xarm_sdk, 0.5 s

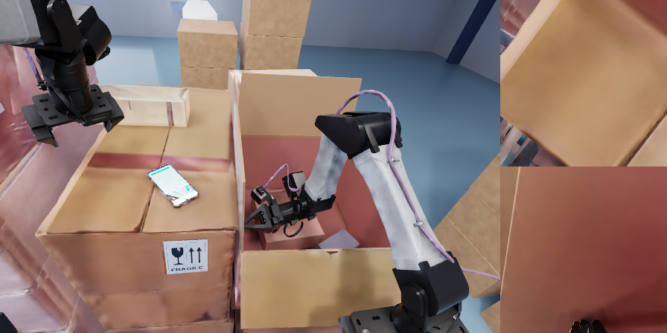R 304 -71 -39, -16 98 -9, 33 -4 -94, 0. L 365 266 214, 34 22 -91, 55 -84 0, 89. Camera -117 33 520, 75 -18 -64, -16 -98 8
right.set_servo_cartesian([304.3, -71.3, -38.9, -95.7, -18.4, 11.2])
right.set_gripper_position(0)
left.set_servo_cartesian([365.0, 266.0, 213.6, -179.8, -24.0, 33.0])
left.set_gripper_position(842)

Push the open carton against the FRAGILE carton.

right.set_servo_cartesian([329.8, -55.5, -32.2, -96.0, -22.9, 11.8])
left.set_servo_cartesian([365.0, 266.1, 213.5, -179.7, -24.0, 33.0])
left.set_gripper_position(846)
